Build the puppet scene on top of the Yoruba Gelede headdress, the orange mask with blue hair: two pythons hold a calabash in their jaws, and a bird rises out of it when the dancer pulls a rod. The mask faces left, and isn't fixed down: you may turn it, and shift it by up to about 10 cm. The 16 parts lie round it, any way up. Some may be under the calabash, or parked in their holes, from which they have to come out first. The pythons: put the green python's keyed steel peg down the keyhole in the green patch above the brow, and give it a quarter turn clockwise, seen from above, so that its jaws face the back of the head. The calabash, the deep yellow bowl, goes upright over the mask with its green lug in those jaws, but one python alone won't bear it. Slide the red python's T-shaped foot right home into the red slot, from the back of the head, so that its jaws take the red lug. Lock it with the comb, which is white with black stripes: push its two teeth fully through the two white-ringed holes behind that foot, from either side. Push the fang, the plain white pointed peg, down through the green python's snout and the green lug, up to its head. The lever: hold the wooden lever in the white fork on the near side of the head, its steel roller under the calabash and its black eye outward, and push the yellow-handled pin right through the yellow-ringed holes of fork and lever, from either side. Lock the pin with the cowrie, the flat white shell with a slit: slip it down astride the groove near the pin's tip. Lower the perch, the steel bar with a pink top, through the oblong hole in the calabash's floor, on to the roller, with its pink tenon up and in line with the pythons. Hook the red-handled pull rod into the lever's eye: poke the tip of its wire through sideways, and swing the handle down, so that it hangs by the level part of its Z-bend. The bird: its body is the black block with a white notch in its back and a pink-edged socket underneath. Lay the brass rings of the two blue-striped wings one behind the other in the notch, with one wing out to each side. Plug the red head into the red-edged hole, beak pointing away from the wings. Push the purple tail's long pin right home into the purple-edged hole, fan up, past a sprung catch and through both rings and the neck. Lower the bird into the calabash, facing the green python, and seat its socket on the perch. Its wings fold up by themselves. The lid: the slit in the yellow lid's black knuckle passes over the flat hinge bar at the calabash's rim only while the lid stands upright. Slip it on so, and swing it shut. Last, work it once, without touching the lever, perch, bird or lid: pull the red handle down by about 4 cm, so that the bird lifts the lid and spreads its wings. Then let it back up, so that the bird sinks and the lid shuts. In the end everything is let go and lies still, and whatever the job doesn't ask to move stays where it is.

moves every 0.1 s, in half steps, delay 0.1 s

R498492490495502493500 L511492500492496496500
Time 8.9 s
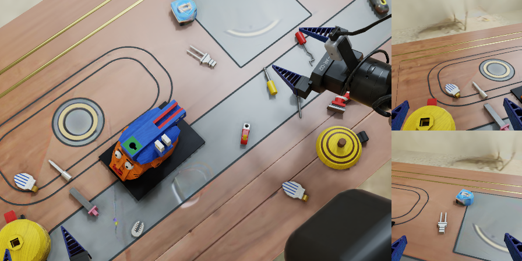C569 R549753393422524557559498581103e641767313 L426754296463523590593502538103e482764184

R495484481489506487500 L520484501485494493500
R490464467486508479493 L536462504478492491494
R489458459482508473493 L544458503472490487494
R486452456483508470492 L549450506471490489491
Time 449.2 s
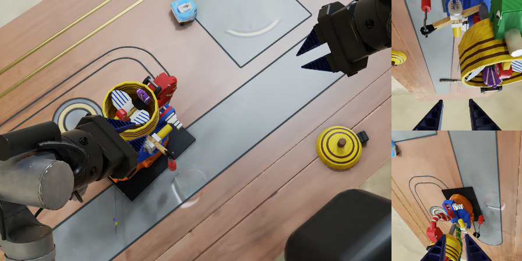C569 R550725368456589513537532413022e640690341 L478733338543577547433492574030e451713249

R532556484493520488500 L562490465501508521500
R530556483493520488508 L562490465499508522500
R530558483493522486508 L561488463499508520500
R532558482493522486505 L559488464500508519500e502464495
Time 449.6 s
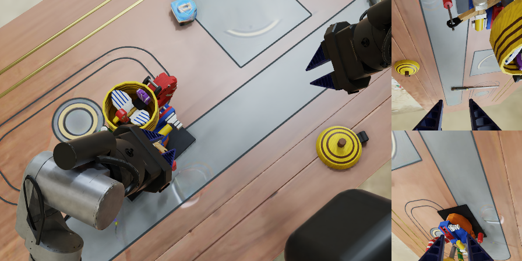C569 R556736365465593515525524406027e644689337 L491731331535583544438485577030e450710247

R534560481491522488500 L535494479500504513500e502472493
R536564481491524486500 L511498494
R530554483493520488500
R529554481493520488500
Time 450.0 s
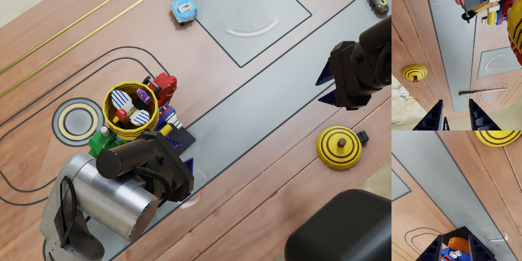C569 R563748362476596514510517402029e646688335 L497730327530585543442481579030e451706246

R534560481493524488500
R531554480491518488500
R532552482491518488500
R534560481493524486500
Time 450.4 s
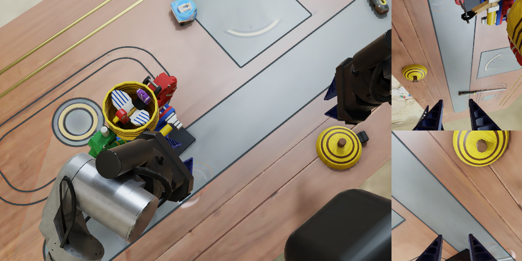C569 R569758359486598513496512401029e647688335 L497730327530585543442481579030e451706246

R529554481493520488500 Le499490492
R529554479491518488500 Le499490492
R529554481491522488500
R529552479492518490500
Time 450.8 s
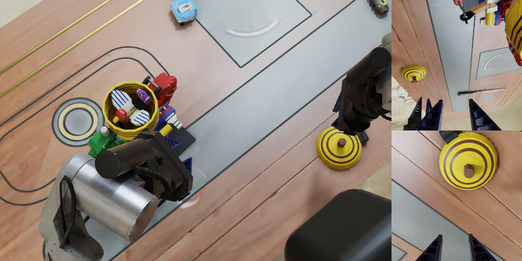C569 R575769356496599509480508402029e646689336 L497730328530585543441480579030e451705245

R516530486495510493500
R513526489496508495500
R514526491496508495500
R515528488495508493500
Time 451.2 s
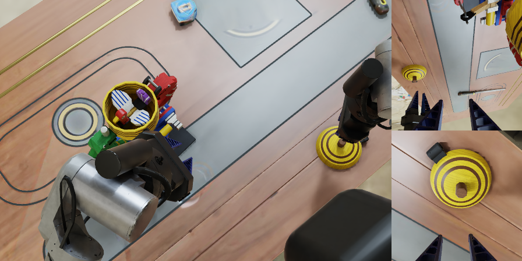C569 R579775354501600506472506404029e645691337 L497730328530585543441481579030e451705245

R511522490496508495500
R509518490497506497500
R508516493499504496500
R507514495499504496500
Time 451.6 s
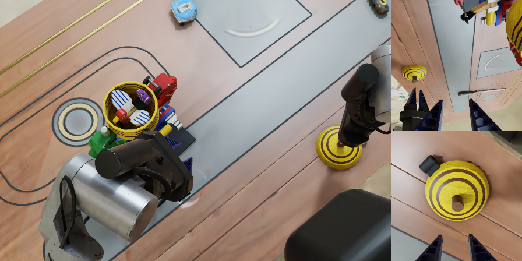C569 R581779353504600504467505406029e645692338 L497730328530585543441481579030e451705245

R506514494497504497500
R506514494497504497500
R507512495
R503506497
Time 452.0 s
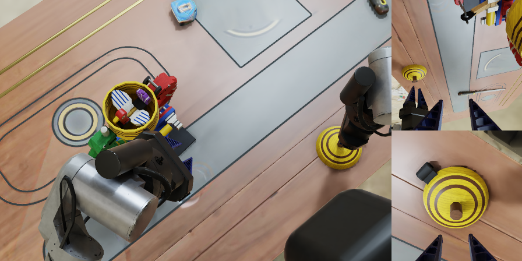C569 R582781352506600503464505407029e644693339 L497730328530585543441481579030e451705245

hold
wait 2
R504514499499502498500
R508528497501504497500
R507536495
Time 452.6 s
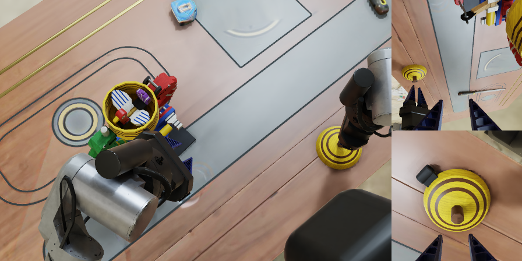C569 R583783352507600503463506407029e644693339 L497730328530585543441481579030e451705245

R504532494498502501500
R504526494
R505522496
R503516497
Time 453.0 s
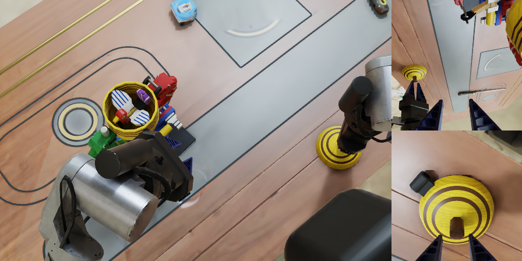C569 R584789352507600503461505408029e644694340 L497730328530585543441481579030e451705245

R501514497
R499514498
R499514498
R499514498
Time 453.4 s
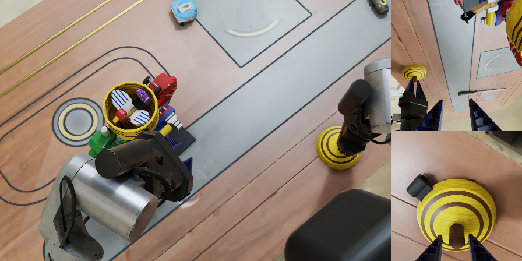C569 R584792352507600503461505408029e644695340 L497730328530585543441481579030e451705245

R501512497
R501506497500502500471
R500502500500502500471
R499502498500500500484
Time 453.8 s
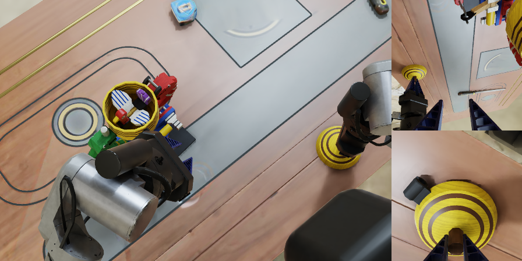C569 R584793352507600503461505408016e644696341 L497730328530585543441481579030e451705245

R499502498500500500485
R499502498500500500485
R500502500500498500485
hold
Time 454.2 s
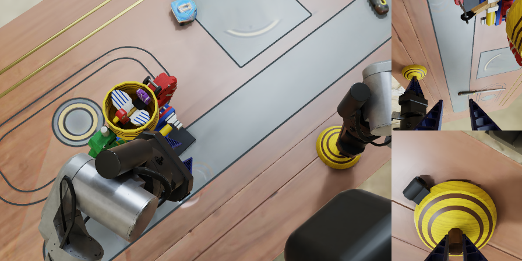C569 R584793352507600503461506408015e644696341 L497730328530585543441481579030e451705245

hold
hold
hold
R499486498
R499470498
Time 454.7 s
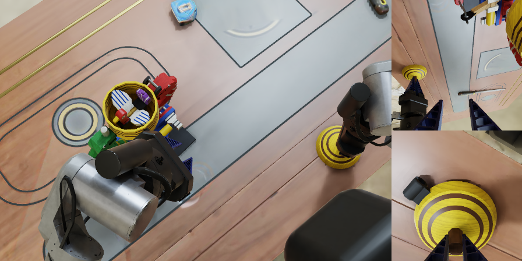C569 R584793351507600503461505408015e644696341 L497730328530585543441481579030e451705245

R486444507501502504490
R472430510503502508490
R449442518502506512490
R435462519502508516490
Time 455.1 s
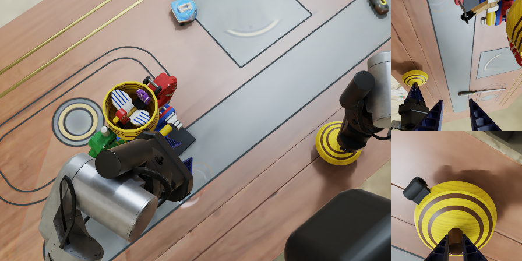C569 R581783352504600502460504409015e644693339 L497730328530585543441481579030e451705245

R428472518500508519490
R455480512502504512490
R455480510502504510490
R438476512498506513490
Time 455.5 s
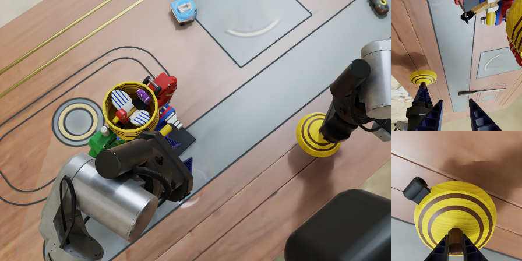C569 R570778354495600503455500411015e641695342 L497730328530585543441481579030e451705245

R426470514499508515490
R455480510499506509490
R454478508499504509490
R441474508498506511490
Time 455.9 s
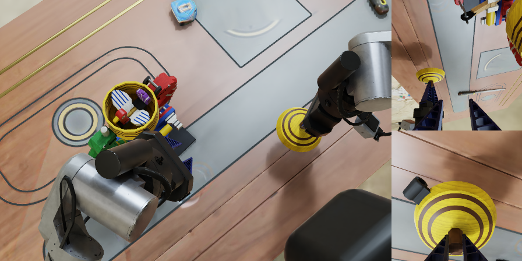C569 R559775356488599502451496413015e637697346 L497730328530585543441481579030e451705245

R427468509498508513490
R455478506499504509490
R455476504499504509490e475518518
R441472502495508510490e463522522
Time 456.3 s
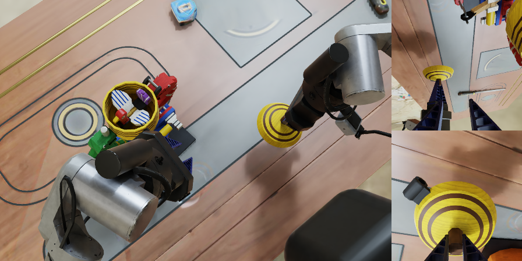C569 R548770358481598501448491415015e631700350 L497730328530585543441481579030e451705245

R427468499494508513490
R456476501496506508490
R454474497497506510490
R442468493493508511490
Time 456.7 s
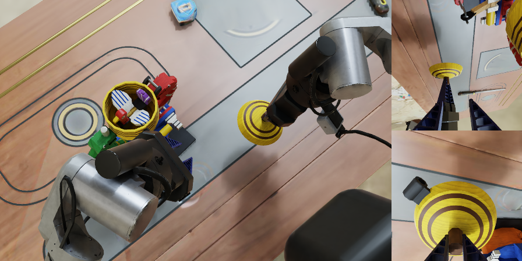C569 R537766357475597499445485418015e624703354 L497730328530585543441481579030e451705245

R430462489492506513490
R457474494496504508490
R459474487493506511490
R446466481488508515490
